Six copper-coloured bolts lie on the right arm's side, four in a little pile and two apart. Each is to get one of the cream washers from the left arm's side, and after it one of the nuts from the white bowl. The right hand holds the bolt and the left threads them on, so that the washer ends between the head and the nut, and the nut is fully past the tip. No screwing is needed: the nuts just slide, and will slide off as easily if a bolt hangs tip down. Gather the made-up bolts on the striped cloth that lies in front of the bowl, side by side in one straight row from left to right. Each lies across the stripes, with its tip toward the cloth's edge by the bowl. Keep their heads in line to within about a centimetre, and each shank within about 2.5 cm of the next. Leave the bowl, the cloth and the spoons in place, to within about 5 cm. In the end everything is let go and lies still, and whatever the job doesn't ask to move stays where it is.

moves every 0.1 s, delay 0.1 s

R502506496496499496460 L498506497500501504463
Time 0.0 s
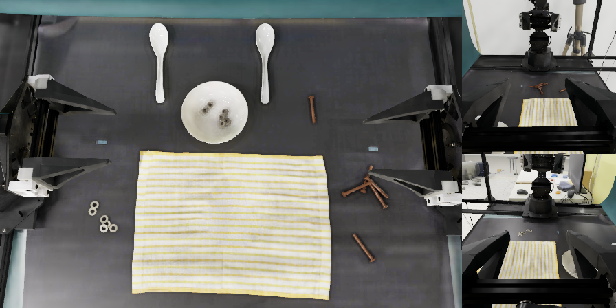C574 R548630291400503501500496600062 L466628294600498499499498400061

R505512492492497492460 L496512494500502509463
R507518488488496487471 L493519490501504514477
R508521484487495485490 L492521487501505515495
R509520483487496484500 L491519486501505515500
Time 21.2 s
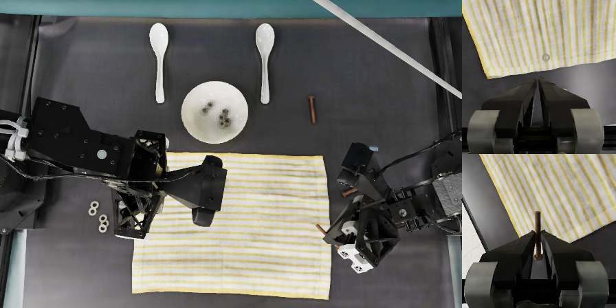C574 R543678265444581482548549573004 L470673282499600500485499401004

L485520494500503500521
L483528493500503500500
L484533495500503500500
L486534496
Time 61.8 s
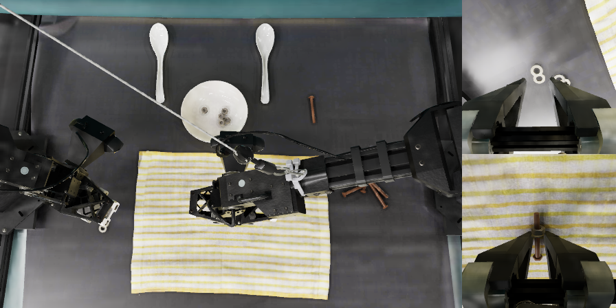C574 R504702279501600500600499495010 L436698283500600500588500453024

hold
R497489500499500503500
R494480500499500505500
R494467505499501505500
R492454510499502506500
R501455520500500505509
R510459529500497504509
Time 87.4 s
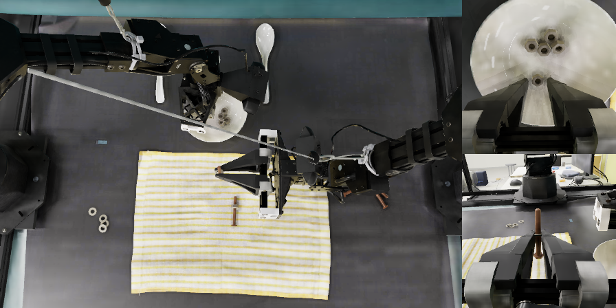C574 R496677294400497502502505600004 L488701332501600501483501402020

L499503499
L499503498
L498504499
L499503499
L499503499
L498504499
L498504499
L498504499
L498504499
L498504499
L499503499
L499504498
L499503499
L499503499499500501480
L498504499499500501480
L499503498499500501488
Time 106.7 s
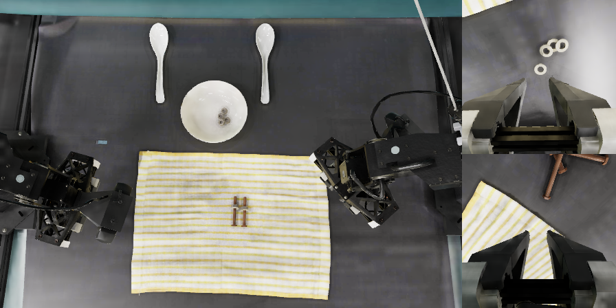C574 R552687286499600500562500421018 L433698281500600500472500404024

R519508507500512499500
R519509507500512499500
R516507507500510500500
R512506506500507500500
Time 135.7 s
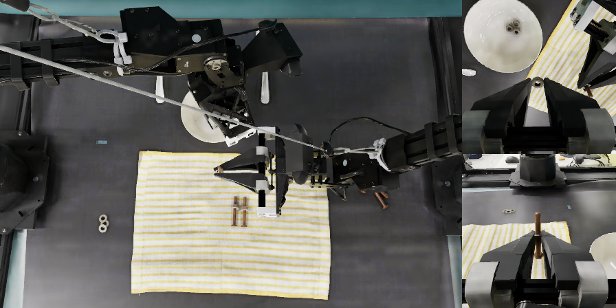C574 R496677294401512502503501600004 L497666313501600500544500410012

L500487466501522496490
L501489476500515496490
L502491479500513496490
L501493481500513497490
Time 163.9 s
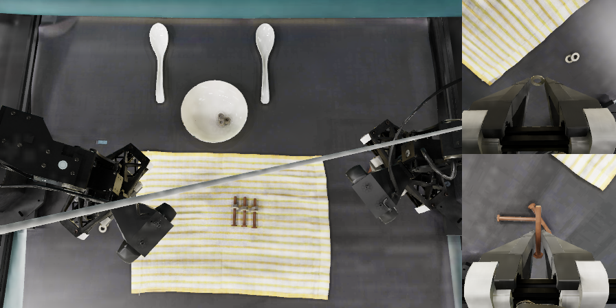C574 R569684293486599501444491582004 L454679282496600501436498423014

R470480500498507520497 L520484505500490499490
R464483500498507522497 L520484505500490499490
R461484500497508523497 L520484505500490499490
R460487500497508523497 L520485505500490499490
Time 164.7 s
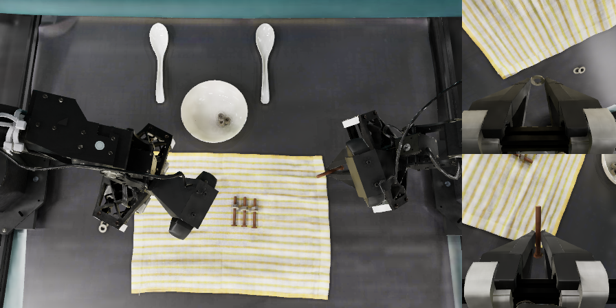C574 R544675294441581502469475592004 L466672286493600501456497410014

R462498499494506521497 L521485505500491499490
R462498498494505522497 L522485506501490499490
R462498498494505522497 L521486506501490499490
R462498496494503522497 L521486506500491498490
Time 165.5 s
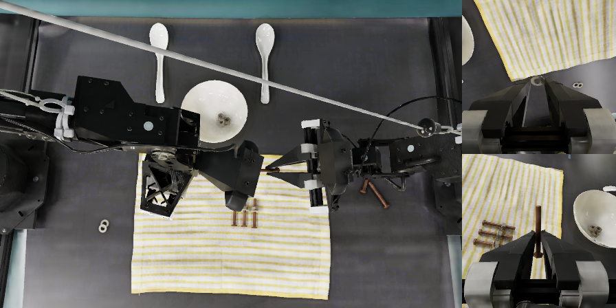C574 R517678295411545503494480598004 L479667289490599500476498403014

R460494496492501524497 L521488507501491498490
R473492495495500517497 L514490505500494498490
R477492496495500517497 L516490506500494498490
R478492496494500519497 L517490505500494498490
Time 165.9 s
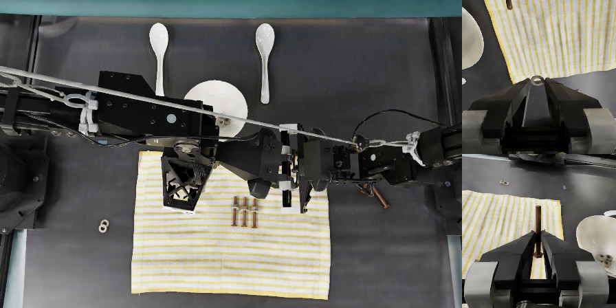C574 R505679295403523503500488599004 L485666291489599500485498401014

R483492495495500516497 L514491504500495498490
R487491495495499515497 L514491504501495498490
R488490495495499516497 L515491504501494498490
R489490494495499516497 L514492505501494498490
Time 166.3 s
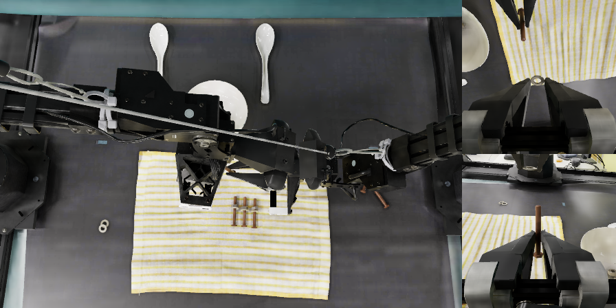C574 R500680295400509503503493600004 L489667292488599500491499400014

R493489494496499512497 L511491505500496498490
R496489494497498509497 L509492504500497498490
R496489494497498509497 L509493503500497498490
R495490494497498509497 L510493503501497497490
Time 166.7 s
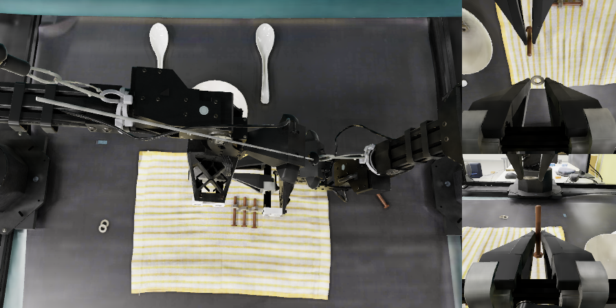C574 R498680295400499503503498600004 L492667293488599500495499400014

R495489495497499509497 L510493503500497497490
R496489495498499509497 L509493504500497497490
R498489495499499507497 L507491504501498497490
R499489494499498505497 L505491502
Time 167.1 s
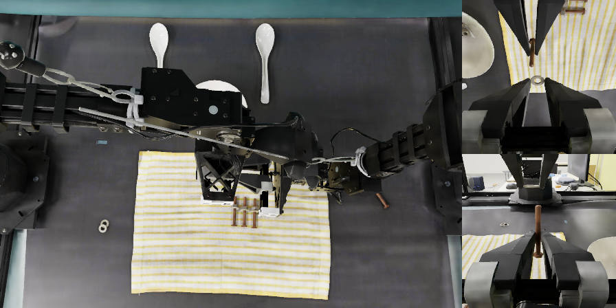C574 R497680295400492503503500600004 L494668294487599499498499400014

R499489494499498504497 L504489501
R499489494499498504497 L503489500
R499490494499498503497 L503490500
R499491495 L502490501
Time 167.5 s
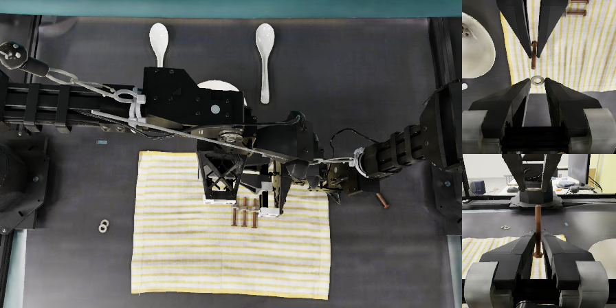C574 R497680295401490503503501600004 L495668294488599500499500400014

R499492497 L502491501
R500493499 L501493500
R499492499 L501493500
R500495500 L500494500
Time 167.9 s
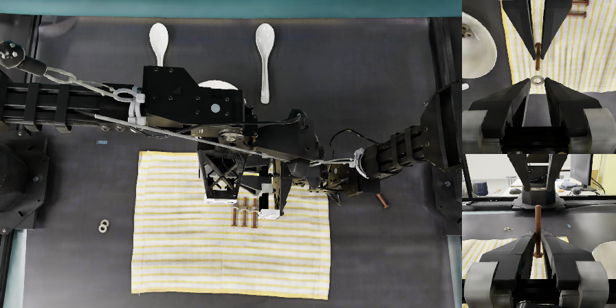C574 R497679294401489502502501600004 L495668294488599500499500400014

R500497500 L500495500
L500497500
hold
hold
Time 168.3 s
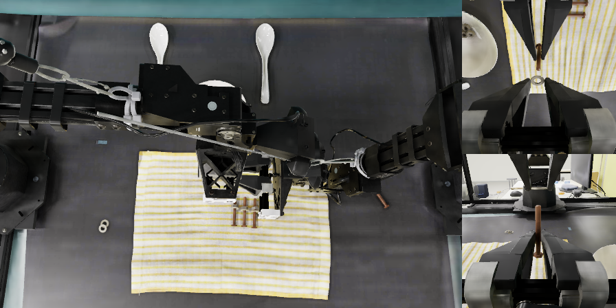C574 R497678294401488502502502600004 L495666294490599500499500400014

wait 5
R500500500499500500497 L501504500
R500500500497500500497 L502506500
R500500500497500500497 L503508499500500501490
L502510500
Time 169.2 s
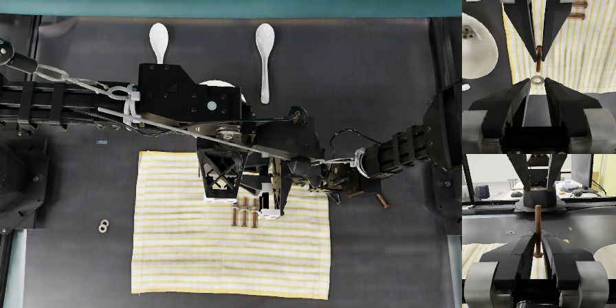C574 R497677294401488502501503600004 L496666294491600500499500400014

L501512500500500503490
L500512500500500503490
L500511499500500503490
L500509500
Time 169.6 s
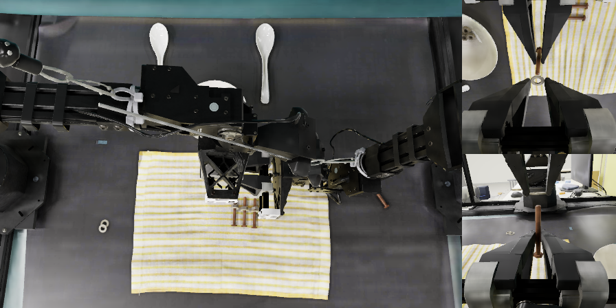C574 R497677294401488502501504600004 L496667294490600500499500400014

L500509500
L500508500
L500509500
L500506500
L500503500
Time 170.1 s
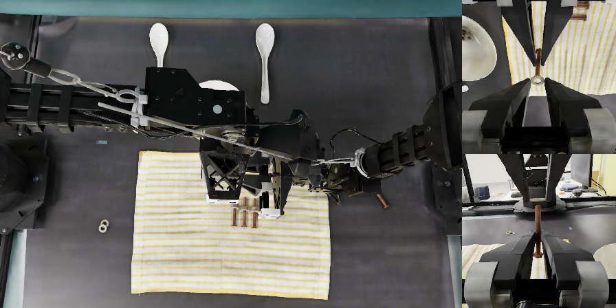C574 R497677294401488502501504600004 L496669294489599500499500400014

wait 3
L500502500
L501503500
L501505501499500501490
L501507500
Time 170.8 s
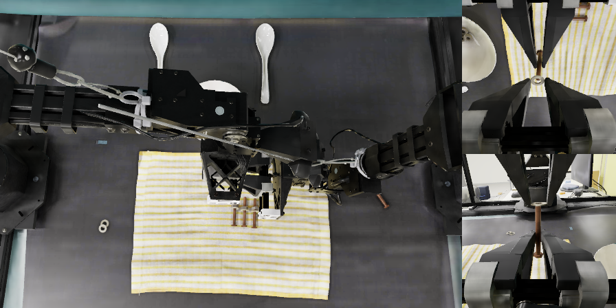C574 R497677294401488502501504600004 L496670294488599500499500400014

L500507500500500502490
L500508500
L501505501
hold
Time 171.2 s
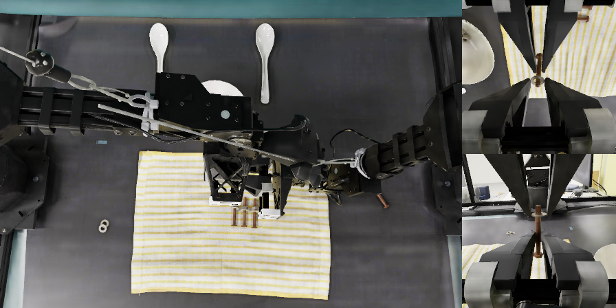C574 R497677294401488502501504600004 L496673294486599500499500400014

hold
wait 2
L500499500500501500514
L500499500500501500508
L500500500500500500505
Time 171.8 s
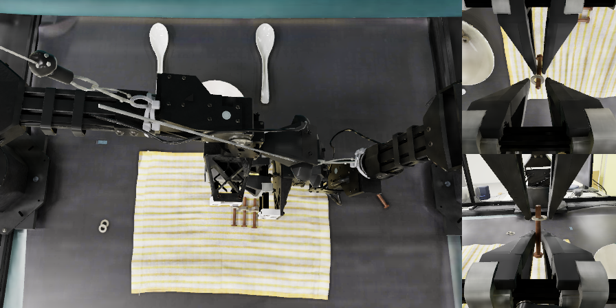C574 R497677294401488502501504600004 L496673294486599500499500400019

hold
hold
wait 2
L501489500
L503478500
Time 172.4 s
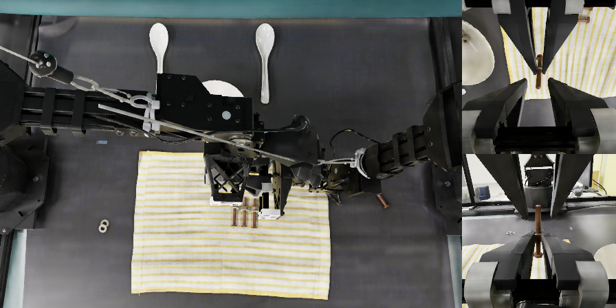C574 R497677294401488502501504600004 L497673294486599500499500400022

L502473508500494499500
L500475517501489498500
L497484525501483498500
L495491529502479498500
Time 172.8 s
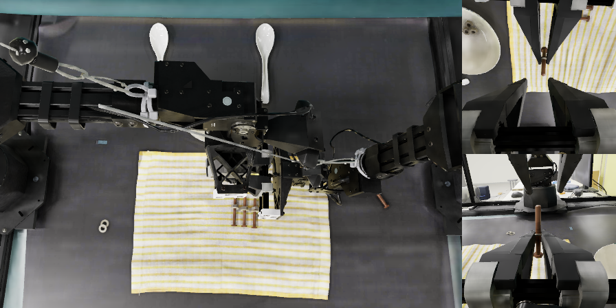C574 R497677294401488502501504600004 L497666297486599500507501400022

L495496530502478497500
L497499528502478497500
L498502527502478497500
L497503527502478497500
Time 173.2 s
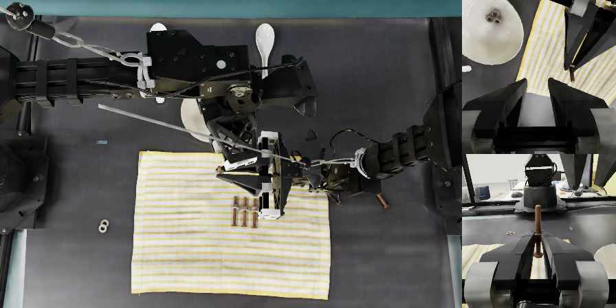C574 R497677294401488502501504600004 L497666307488599499534503406022

L496507526502479498500
L496509526502479498500
L497511525502479497500
L497513523502479497500
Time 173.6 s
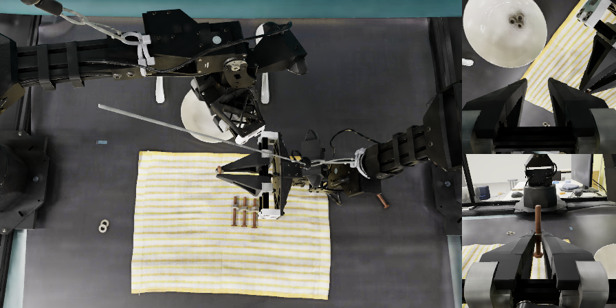C574 R497677294401488502501504600004 L497670315491600498557504418022

L497516522501479498500
L497519520501479498500
L497523517501479498500
L496526516501479498500
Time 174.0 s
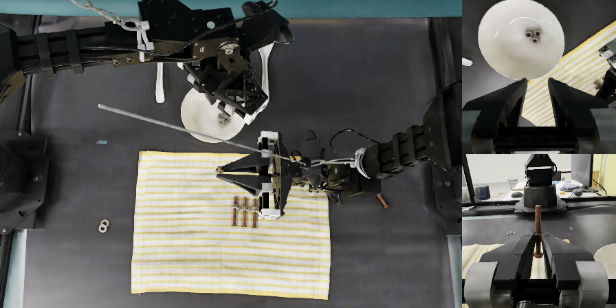C574 R497677294401488502501504600004 L497675323495600498577503436022

L496529512501479499500
L497530511501479499500
L497522506500487500500
L496520504500489500500
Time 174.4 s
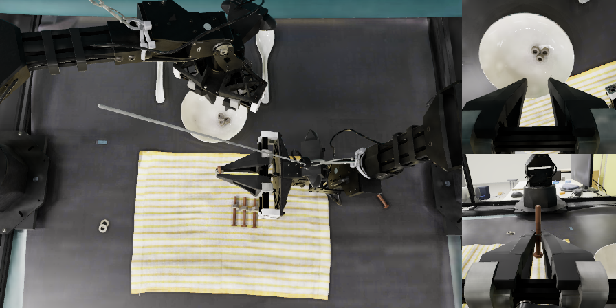C574 R497677294401488502501504600004 L498683327498600499591501459022

L496520503500488500500
L496521503500488500500
L496516502500492501500
L496514502500494501500
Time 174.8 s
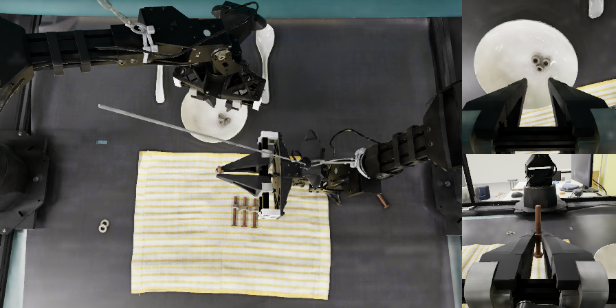C574 R497677294401488502501504600004 L498688328500600499595500470022

L495514501500494501500
L496513501500494501500
L496513501500494501500
L495513501500495501500
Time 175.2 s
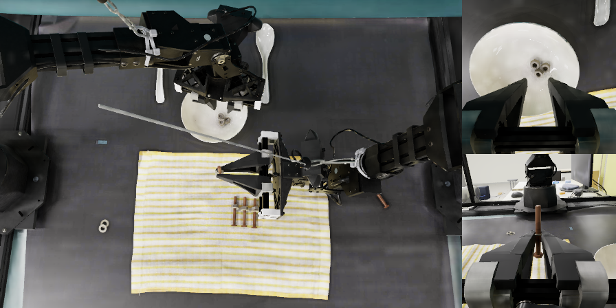C574 R497677294401488502501504600004 L498691328501600499597499477022

L495513502500495501500
L495510502500478501500
L495507501500460501500
L495506501500451501500
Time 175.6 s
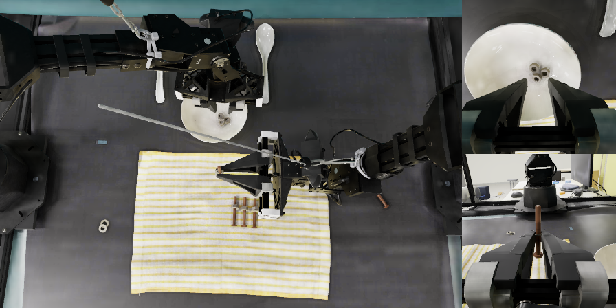C574 R497677294401488502501504600004 L499693329501600499600499497022

L495505500499450501500
L495504501500469501500
L495503501500488502500
L495503501500497502500
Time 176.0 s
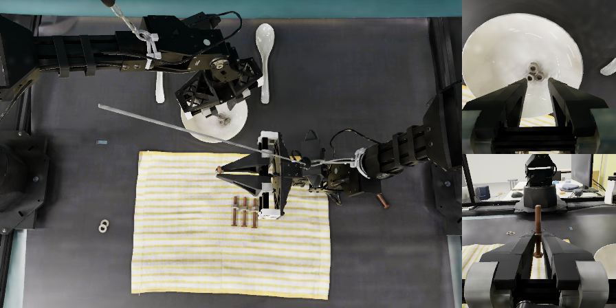C574 R497677294401488502501504600004 L499694329501600500589499545022

L495503500
L496503501
L496502500
L496502501
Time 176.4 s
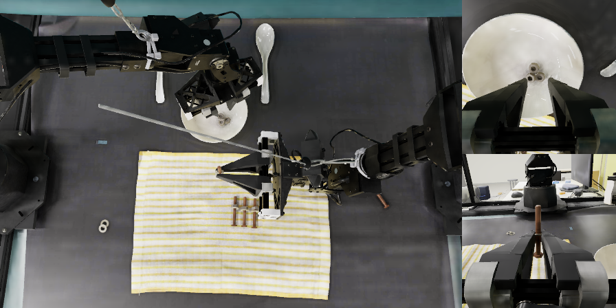C574 R497677294401488502501504600004 L499694329501600500589499546022

L496503500
L498501501
hold
hold
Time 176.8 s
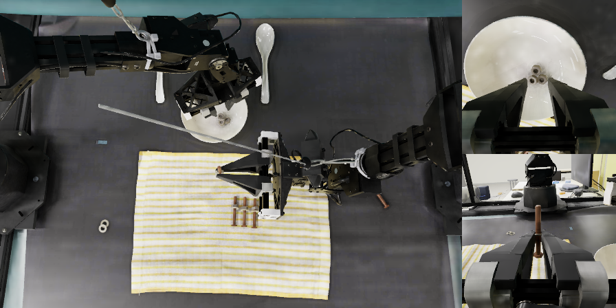C574 R497677294401488502501504600004 L498694329500600500589500547022

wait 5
L501505496500498500500
L502509492500496500500
L502512493500495500500
L502513493500496500500
L501510495
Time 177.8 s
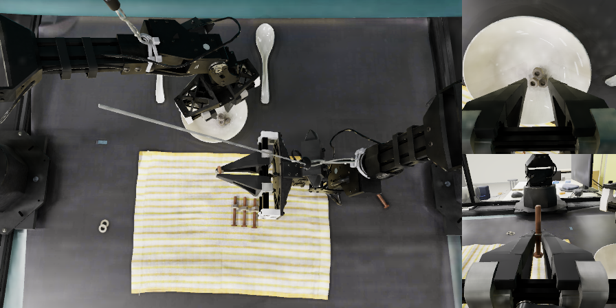C574 R497677294401488502501504600004 L498697329500600500585500552022

L501510496
L501509497
L501507497
L500507498
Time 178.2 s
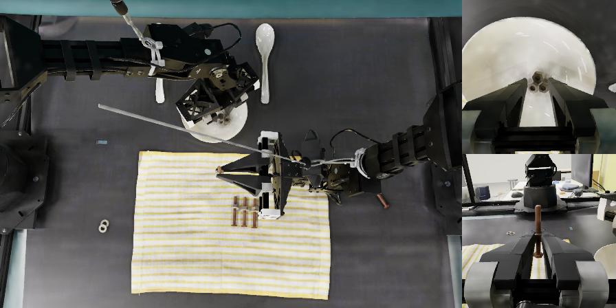C574 R497677294401488502501504600004 L498700329500600500585500553022

L499507500
L498508501500500500500
L499505501
L500504500
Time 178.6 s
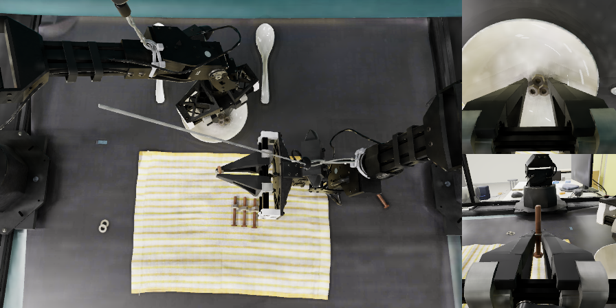C574 R497677294401488502501504600004 L498701329500600500585500553021

L499504501
L499504500
L499504501
L499504500
L499505500
L498505500
L499505500
L499505501
L498505500
L499504500
L499505500
L499505500
L499505500
L499505500
L499505500
L498505500
L499505501
L499505501
L499505501
L498505500
L498504500
L498505500
L499505500
L499505500
L499504500
L499504501
L498505501
L499504500
L498505499
L499505500
L499505500
L499504500
L498505500
L499505500499500500478
L498505501499500501478
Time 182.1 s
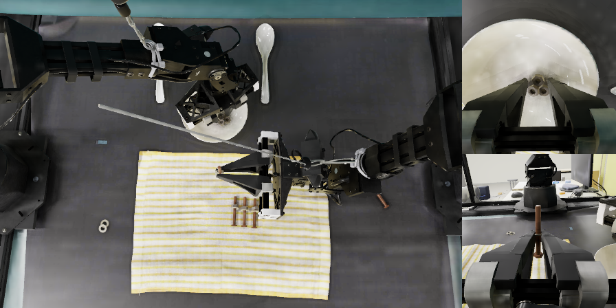C574 R497677294401488502501504600004 L498701329501600500584499554013

L498504500499500501487
L498505500500500501487
L498504500500500501487
R500500499502500500497 L504492501500500499490
R500500500504501500497 L508480503501500498490
R499500499503500500497 L509474502
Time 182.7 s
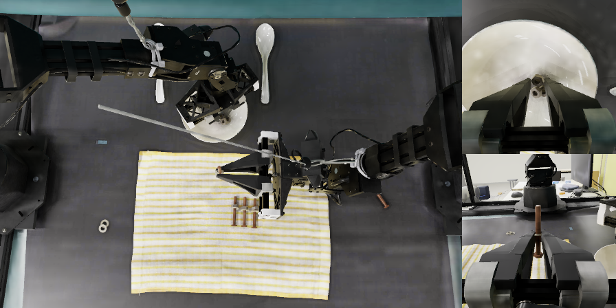C574 R497677294401488502501503600004 L498701329501600499584500554013

L509470500501501497490
L509467497501507496490
L510463495501513495490
L508465496502518496490
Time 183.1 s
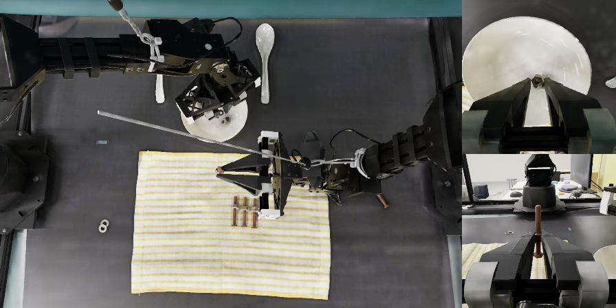C574 R497677294401488502502502600004 L498696329499600499587501550013

L506467496501520496490
L505468495501522496490
L505467495501522496490
L506467494502522496490
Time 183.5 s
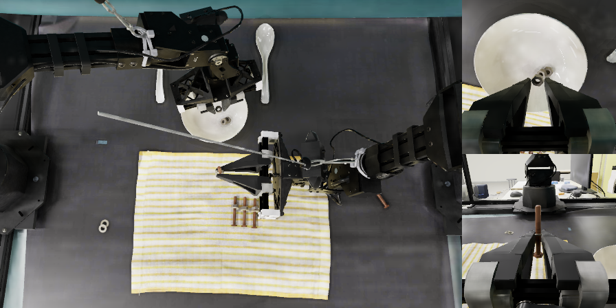C574 R497677294401488502502502600004 L497689328499600499597502524013

L507466493502521495490
L508465493502522495490
L507465492502522495490
L506466491502522495490
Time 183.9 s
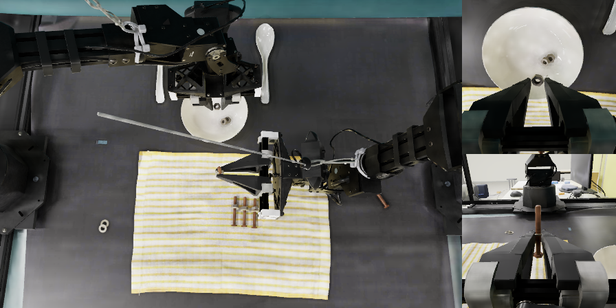C574 R497677294401488502502502600004 L496684327499600499600501501013

L507466489502523495490
L507466488502523495490
L507466487502522495490
L507467486502522494490
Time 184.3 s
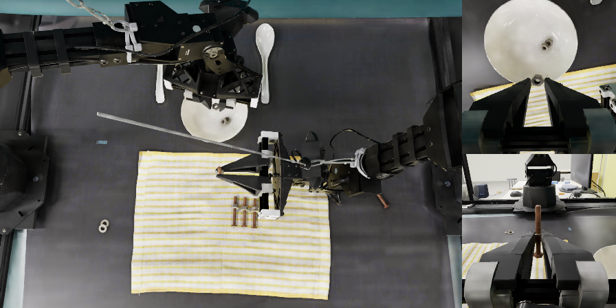C574 R497677294401488502502502600004 L496678324499600499597500474013

L506467485502523494490
L506469483502523495490
L506470481502523495490
L506472481502522495490
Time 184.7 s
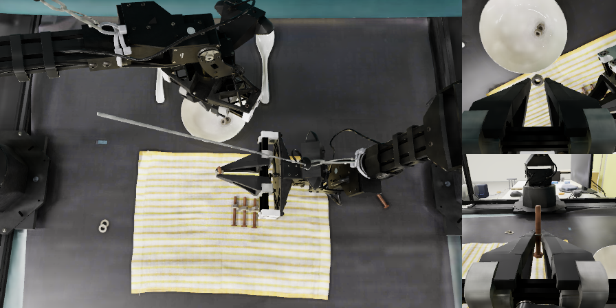C574 R497677294401488502502502600004 L495671318500600500584500445013

L506472480502523494490
L506474478501523494490
L505476478501523494490
L505479477501523495490
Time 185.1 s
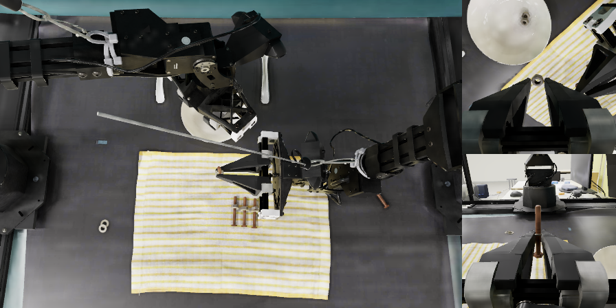C574 R497677294401488502502502600004 L495667313502600500566499424013

L504480476501523495490
L503484475501523495490
L503486474501523495490
L502490474501523496490
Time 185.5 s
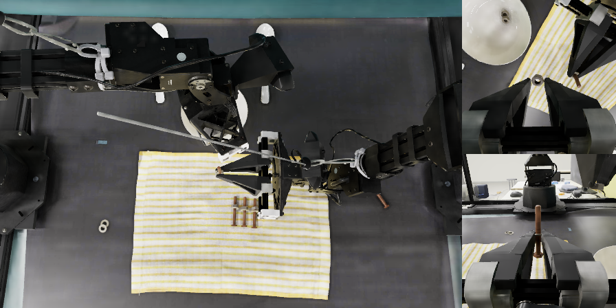C574 R496677294401488502502502600004 L495665307503600500545499411013

L502491475501523496490
L502492477501521495490
L502494479501518495490
L503493483501515495490
